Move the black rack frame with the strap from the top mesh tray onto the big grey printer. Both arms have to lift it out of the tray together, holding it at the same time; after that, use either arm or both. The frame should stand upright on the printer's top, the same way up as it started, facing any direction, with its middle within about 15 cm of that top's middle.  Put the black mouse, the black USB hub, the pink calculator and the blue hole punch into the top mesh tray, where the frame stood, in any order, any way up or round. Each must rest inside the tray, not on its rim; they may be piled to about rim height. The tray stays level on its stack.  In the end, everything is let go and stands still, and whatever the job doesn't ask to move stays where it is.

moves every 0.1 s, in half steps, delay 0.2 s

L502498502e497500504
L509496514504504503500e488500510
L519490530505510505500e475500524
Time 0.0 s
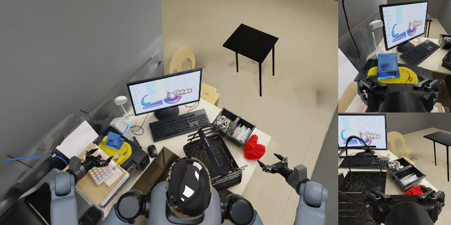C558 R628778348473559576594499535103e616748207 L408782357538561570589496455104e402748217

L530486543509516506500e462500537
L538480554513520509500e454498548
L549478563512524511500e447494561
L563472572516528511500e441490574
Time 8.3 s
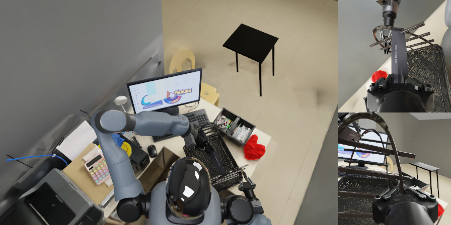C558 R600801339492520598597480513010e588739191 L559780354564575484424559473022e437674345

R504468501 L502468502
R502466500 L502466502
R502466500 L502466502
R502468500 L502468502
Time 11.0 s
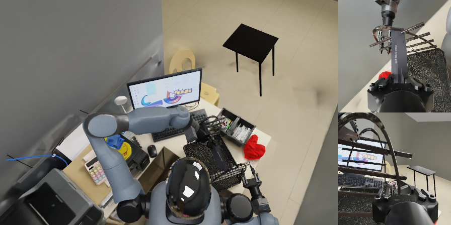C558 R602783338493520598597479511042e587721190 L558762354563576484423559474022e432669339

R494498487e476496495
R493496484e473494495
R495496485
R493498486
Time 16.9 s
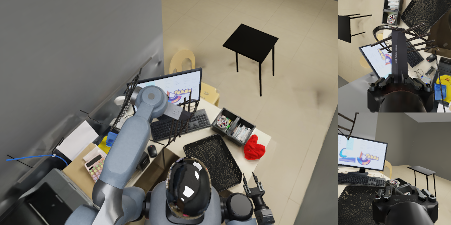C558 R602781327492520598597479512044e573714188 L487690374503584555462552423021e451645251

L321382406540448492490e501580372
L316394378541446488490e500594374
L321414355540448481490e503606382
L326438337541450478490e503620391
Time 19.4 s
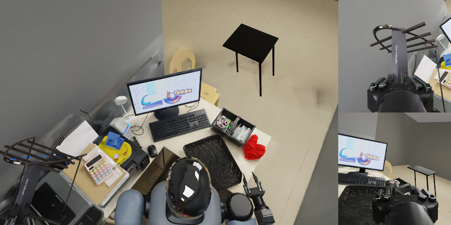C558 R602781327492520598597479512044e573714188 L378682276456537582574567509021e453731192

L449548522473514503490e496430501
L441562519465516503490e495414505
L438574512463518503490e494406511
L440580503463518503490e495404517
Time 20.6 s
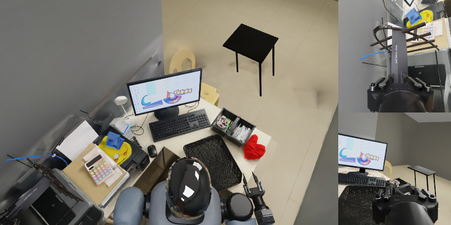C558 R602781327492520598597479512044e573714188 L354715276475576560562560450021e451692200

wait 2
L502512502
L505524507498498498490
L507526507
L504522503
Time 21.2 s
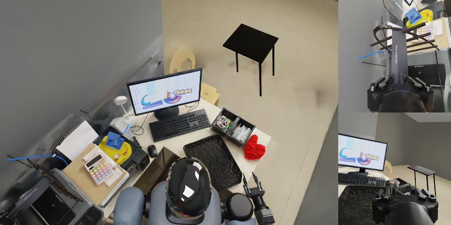C558 R602781327492520598597479512044e573714188 L354717276475577559563559450021e451691200

L502522500
L502522500e511500498
L502520500e510498500
L502512500500498500539
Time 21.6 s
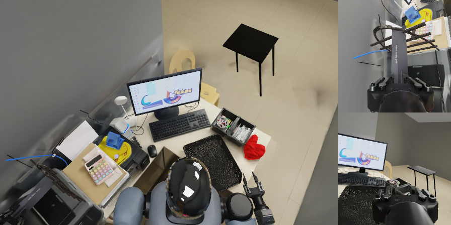C558 R602781327492520598597479512044e573714188 L355721277476577559564559450021e452693200

L502506500500498500539
L502504498498500498533
L502506498498500498514
L500506498
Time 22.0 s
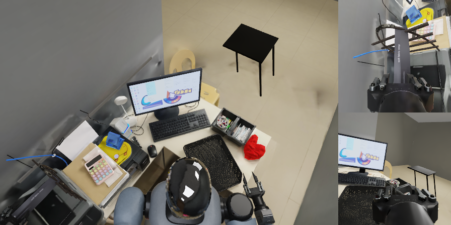C558 R602781327492520598597479512044e573714188 L355722277475576560564560451046e453692200

L502506498
L502506498
L502504498
L504494491500500500510
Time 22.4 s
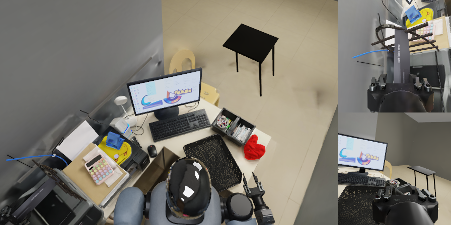C558 R602781327492520598597479512044e573714188 L355723277475577559564559451059e453692200

L507484485500500500510
L506474481500500500507
L506474481
L503474482
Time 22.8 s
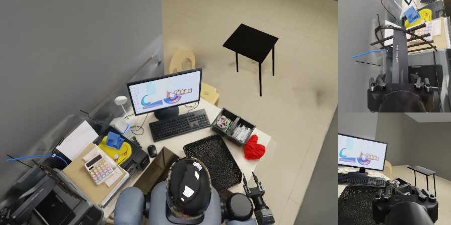C558 R602781327492520598597479512044e573714188 L356721275476577559564558450068e454692200

L503476484
L502486490
L499494496
hold
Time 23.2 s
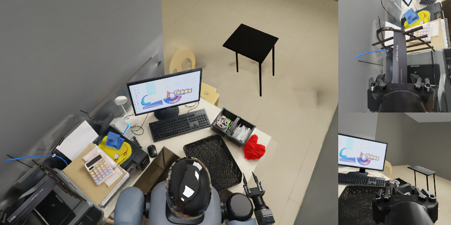C558 R602781327492520598597479512044e573714188 L357717272476577559564558450069e455691200

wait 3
L507490516495504503500e501490504
L524470554483516513500e500460520
L549454601467530522500e498424540
L575458639452540525500e496398562
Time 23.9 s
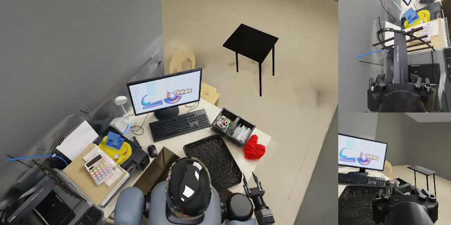C558 R602781327492520598597479512044e573714188 L357716272475577558564558449069e455690200

L596484655444548526500e494390580
L605516649442550523500e497394589
L602540624446546518500e497410589
L586550590455538511500e497430579
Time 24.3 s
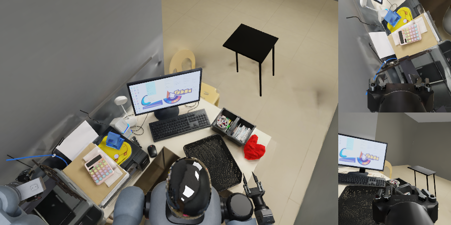C558 R602781327492520598597479512044e573714188 L374707301473589536531544416069e455670214

L555538552470524506500e498458551
L521518518487510502500e498484522
L504506503
hold
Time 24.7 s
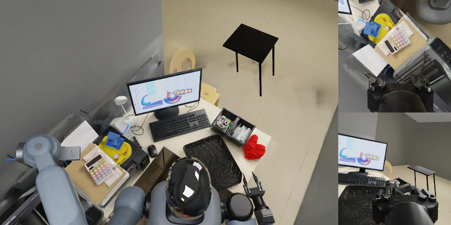C558 R602781327492520598597479512044e573714188 L388714317472594518508520402069e454657227

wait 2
L500510510e498494508
L495532536498498500500e486480532
L489566565495496497500e469462565
L485602585491496496500e454450599
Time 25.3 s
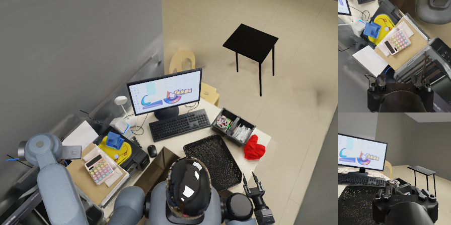C558 R602781327492520598597479512044e573714188 L388716320472595517508520402069e453655231

L481634588486496497500e445448626
L476662579484494499500e438456647
L472682558482494500500e436470659
L469690531481496504500e436488661
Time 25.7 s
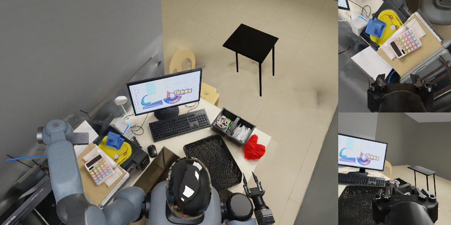C558 R602781327492520598597479512044e573714188 L383738338473596512512515402069e444647251

L469684504482496507500e440506651
L474668478482498507500e447520636
L478642465484500507500e455526613
L485604464489500506500e467526585
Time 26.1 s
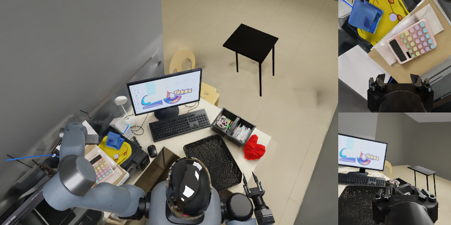C558 R602781327492520598597479512044e573714188 L376776345469595501515505401069e431645281

L491562474491500502500e480518549
L496524487e492508521
L498504498
hold
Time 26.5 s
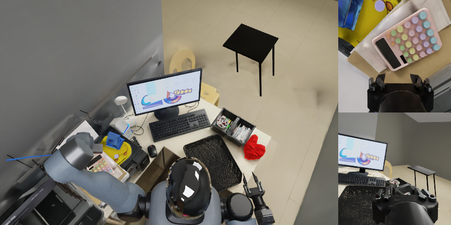C558 R602781327492520598597479512044e573714188 L374794339466594494515499401069e424649297

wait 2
L500510500502500502507
L502522500502500502507
L509530496498500498505
L509528498
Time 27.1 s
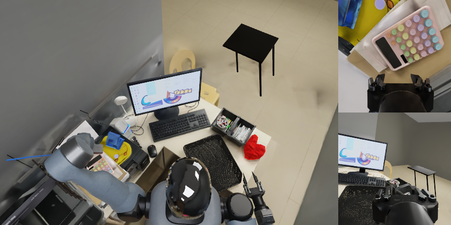C558 R602781327492520598597479512044e573714188 L373795340465593494515500401073e424650298

L506526499
L512518500
L520512500
L525506499
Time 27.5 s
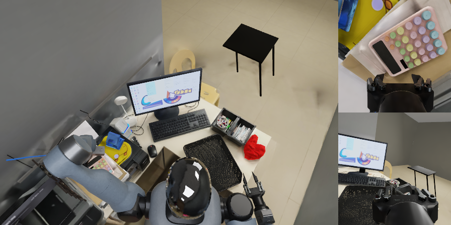C558 R602781327492520598597479512044e573714188 L374800339465594494515499401076e421652301

L524504494500498500500
L522502490500494500500
L525502487500492500500
L525500487500492500500
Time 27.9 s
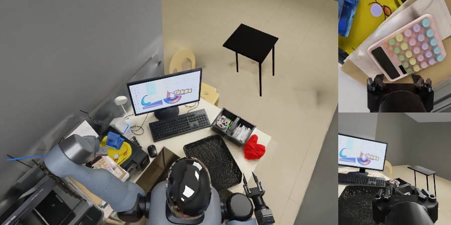C558 R602781327492520598597479512044e573714188 L378802339465594493517499401076e421652302

L525500487500492498500
L525500487500492498500
L525500487498492500500
L525500489498494500500
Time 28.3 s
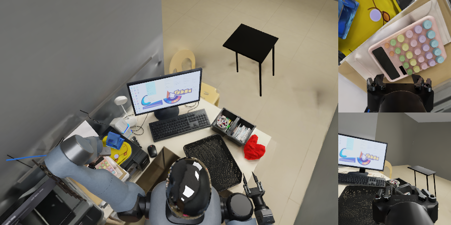C558 R602781327492520598597479512044e573714188 L382802336466594491523500403076e422651301

L525502489500494498500
L525502487500492498500
L527502487500492498500
L527500489500492500500
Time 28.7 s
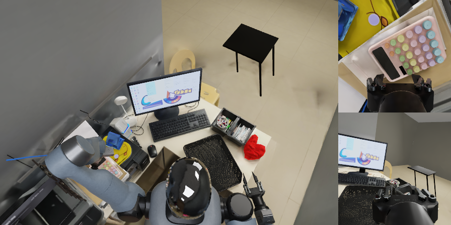C558 R602781327492520598597479512044e573714188 L386802334466593489529499404076e423650301

L527500489500492500500
L526500491500494498500
L526500491500494498500e524492513
L526500491500492500500e531492518
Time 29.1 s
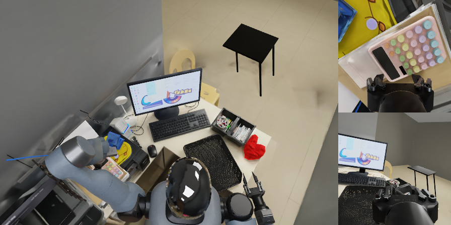C558 R602781327492520598597479512044e573714188 L391802331467593487535499406076e424650300

L525502489498492500500
L525502489498492498500
L525502489498492500500
L527502489498494500500e533492519
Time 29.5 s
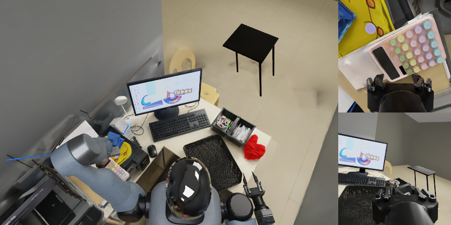C558 R602781327492520598597479512044e573714188 L395802330468594485541500409076e428649302

L526502491500494498500e540492522
L524500491500492500500
L526502491498492500500
L526502493498494500500
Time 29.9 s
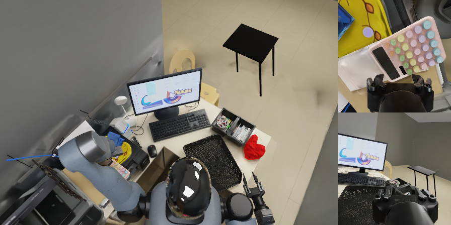C558 R602781327492520598597479512044e573714188 L400802328469594483546500411076e433648304

L526502491500494498500e524496511
L526500491500492498500e528494512
L522500490498492500500
L515502495
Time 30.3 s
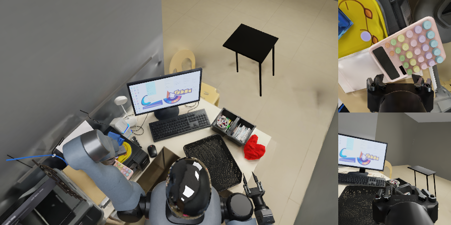C558 R602781327492520598597479512044e573714188 L405802327470594482550499414076e436647306

L507502497
L505500497
L501490496
L497478493
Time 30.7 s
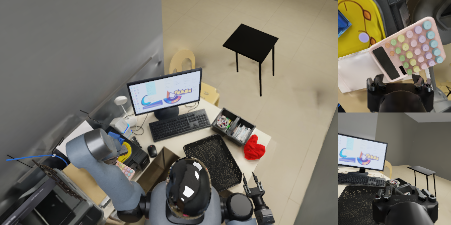C558 R602781327492520598597479512044e573714188 L407802326471594480554499416076e438647306

L493472495
L496482497
L496484497
L495476495
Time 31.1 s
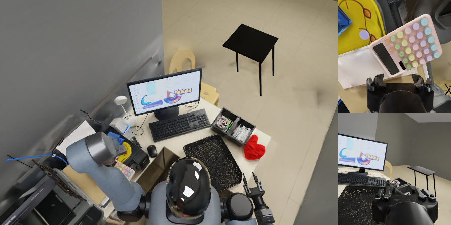C558 R602781327492520598597479512044e573714188 L406798325471594480553499416076e440645302

L493472496
L496482499
L500494502e491498484
Le488500489
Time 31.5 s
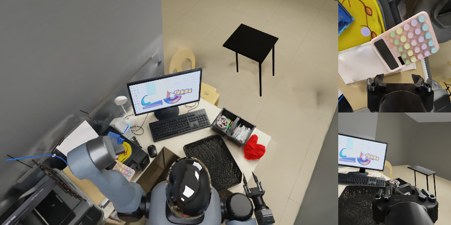C558 R602781327492520598597479512044e573714188 L405793324471594480553498415076e442643298

hold
hold
hold
R498500500e502498500
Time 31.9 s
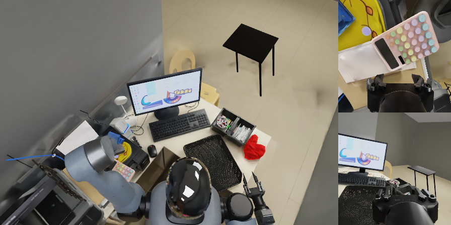C558 R602781327492520598597479512044e574714188 L405793324471594480554499416076e441643296

R495504503498496500500e512498502
R488510510496492497500e528502503
R483514513497488495500e542504506
R480516518497484495500e555506509
R477522522495480495500e569510514
R473524525495476493500e580512520
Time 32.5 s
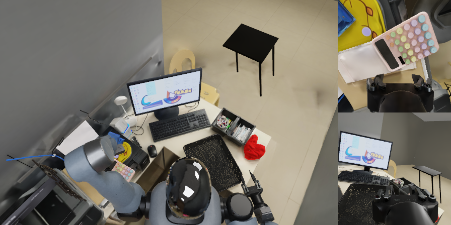C558 R598783329485522596595478520044e580714189 L405793324471594480553499416076e441643296

R466526528496474491500e588512528
R461530531496472489500e595514535
R457530534496468487500e601516546
R454530536497466485500e607516558
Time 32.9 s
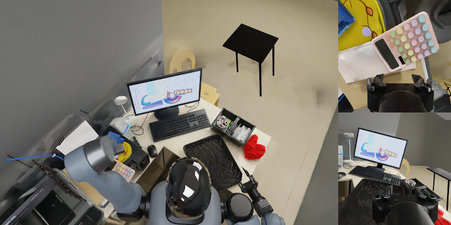C558 R592788333471526592590475535044e595716193 L405793324471594480553499416076e441643296

R450530539499464484500e608516570
R445530540502460482500e608518582
R441528541504460480500e605518596
R437526543506460479500e599516607
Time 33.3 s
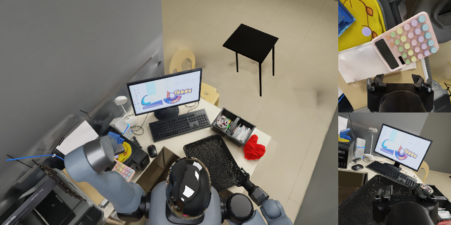C558 R579795341449533580572466560044e620719207 L405793324471594480553499416076e441643296

R430524543508458479500e592516620
R426520546510456480500e582516632
R420518545512456478500e570514642
R414514544517456477500e556510650
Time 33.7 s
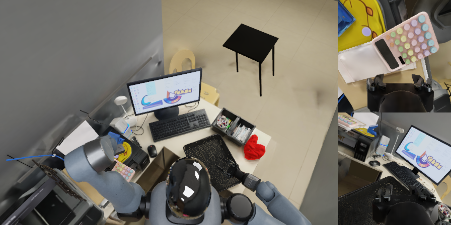C558 R564801350432538563545454577044e640723231 L405793324471594480553499416076e441643296

R406510541518456479500e542508657
R400504539522456482500e527506662
R395502534524456482500e511504663
R387502525523456484500e495502662
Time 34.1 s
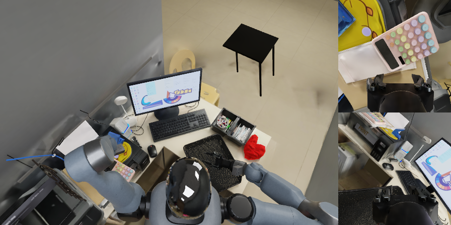C558 R544804358421544543510440579044e651725263 L405793324471594480553499416076e441643296

R384496520525456485500e479496659
R382494511527458487500e464494654
R377488504528458491500e451490645
R377486494528460493500e438490637
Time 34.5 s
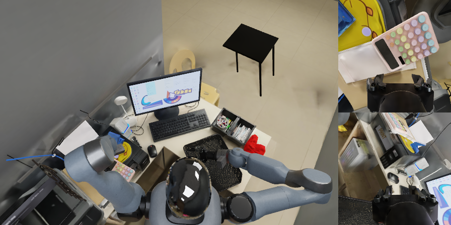C558 R520804361415547524478427565044e648725296 L405793324471594480553499416076e441643296

R378484488527462495500e430488627
R380482476527462497500e422488615
R384482469527464499500e416488604
R389482462524466501500e415488591
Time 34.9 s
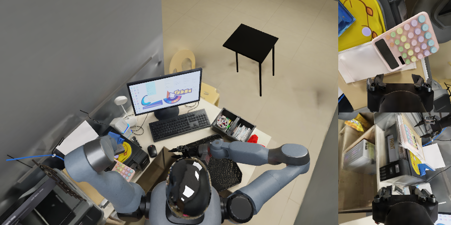C558 R494802358413548508458418539044e635723324 L405793324471594480553499416076e441643296

R396484457522468500500e413488579
R405484453520470502500e415488567
R416484451518474503500e420488556
R426486453516476503500e428490545
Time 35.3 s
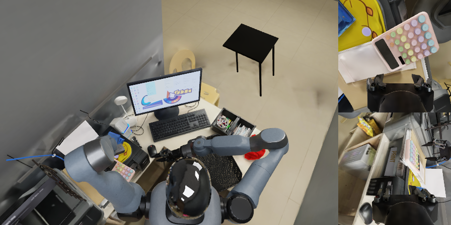C558 R472799348412548494452413514044e618721343 L405793324471594480553499416076e441643296

R435488457514478503500e434492536
R446488463511484504500e444492528
R459490470509488504500e457494520
R472494478507490504500e469496512
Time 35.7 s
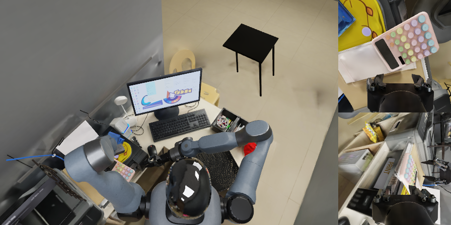C558 R458797338413547484453412496044e604719352 L405793324471594480553499416076e441643296

R484494491504494501500e482496507
R494498501e493498503
R497498504
hold
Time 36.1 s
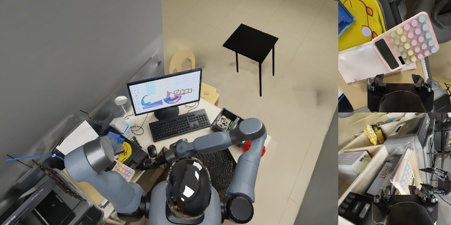C558 R453796333414547481454412490044e598718355 L405793324471594480553499416076e441643296

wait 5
R492504498
R482508497
R479512494
R480512496
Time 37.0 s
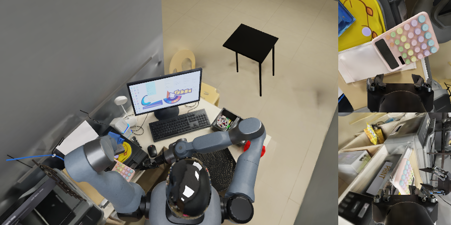C558 R452796334414547481454412490044e597718355 L405793324471594480553499416076e441643296

R480512496e489530506
R478512496e489534506
R478512496
R478512496
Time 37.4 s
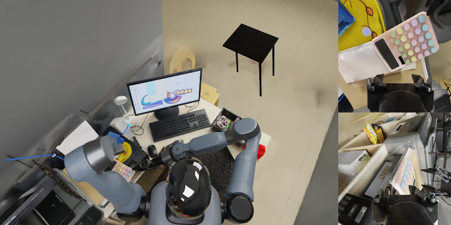C558 R448798333414547481454412489044e593722357 L405793324471594480553499416076e441643296

R480512498
R478512496
R488508500500502502460e496524501
R496502499500500502460e504520499
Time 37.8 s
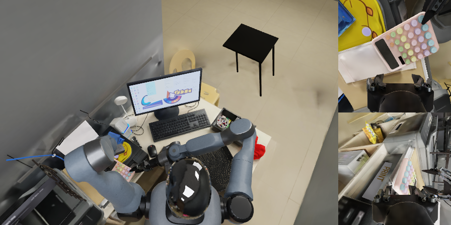C558 R443801331414547480454412490044e589726358 L405793324471594480553499416076e441643296

R500500502500500500469
R500500502500500500477
R502500500500502500477
R502500500500502500477
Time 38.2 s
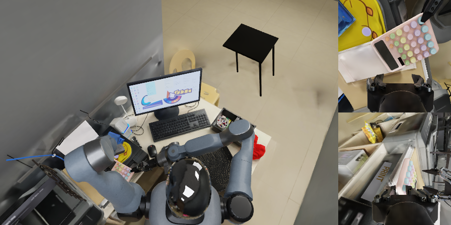C558 R442801331414546480455411490025e588729358 L405793324471594480553499416076e441643296

R500488500497500516490
R500476500494500531490
R504480501492502531479
R504478501491500527482
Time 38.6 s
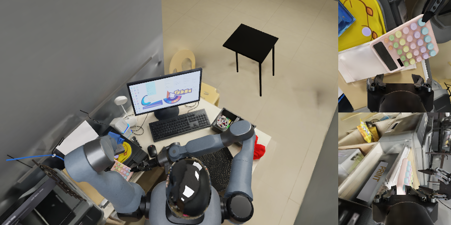C558 R441799331411542480460409490022e590730358 L405793324471594480553499416076e441643296

R504484501494500519483e505506497
R505484505498502510485e500482502
R505476503499500506485
R508468502499500506485
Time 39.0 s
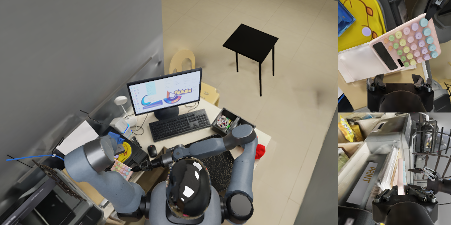C558 R442794331405522479479402495016e595737356 L405793324471594480553499416076e441643296

R508466500498500508490
R502468498498500508490
R500484498e495480503
R500490498e493480505
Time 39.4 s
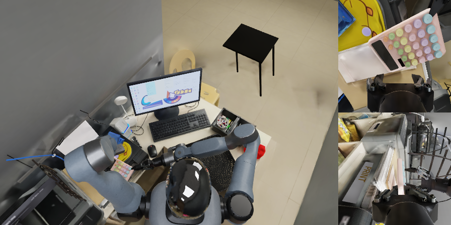C558 R443790332404518479482402496015e596735355 L405793324471594480553499416076e441643296

R500496498
R498496498
R498496498
R498496498
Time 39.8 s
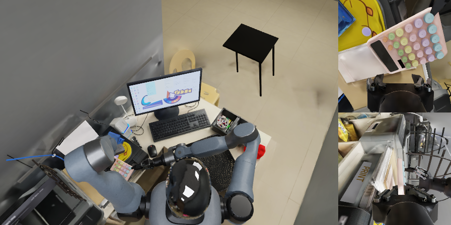C558 R443789332404517479483401496015e596733356 L405793324471594480553499416076e441643296

R500496498
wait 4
R519504506500504500490e513490496
R568514519493512503490e546474483
R618520531487520506490e578458464
